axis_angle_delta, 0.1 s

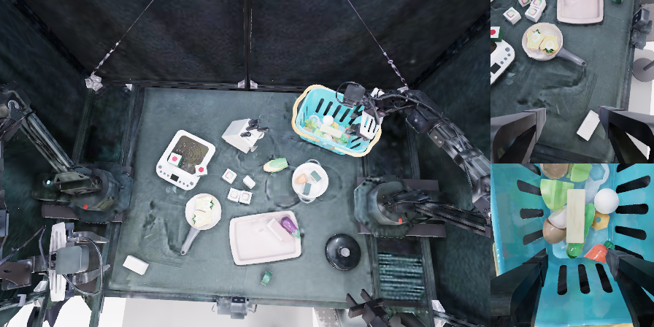R 233 -329 145, 11 31 -94, 93 -36 -1, 52. L -181 315 254, 13 -52 -85, -98 -21 -2, 51. Camera -141 -20 935, 28 2 -96, 5 -100 0

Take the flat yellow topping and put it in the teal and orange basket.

right position: 0.1 -0.7 3.5; rotation: -0.04 -0.59 -0.81 0.6; gripper: 5.2
left position: 0.0 0.0 0.0; rotation: 0.20 -0.93 0.32 0.1; gripper: 5.2
